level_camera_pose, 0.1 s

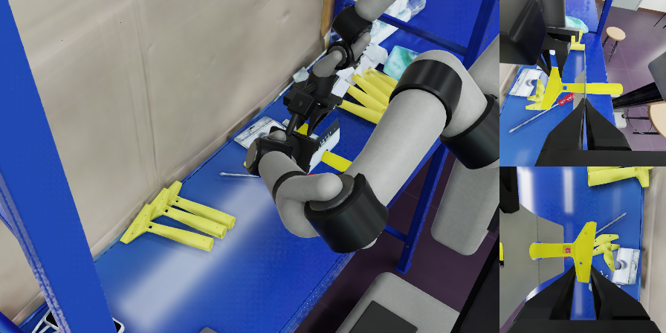R 122 951 980, -25 91 -32, -79 0 62, 24. L 123 909 875, 55 61 57, 78 -14 -61, 1. Camera 1081, 0 74 67, 100 0 0
R531738495475591468421500562024 L531727469555561557578486439001

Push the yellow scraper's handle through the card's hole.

R532738494475592468421500562008 L531728469548563562579501439000
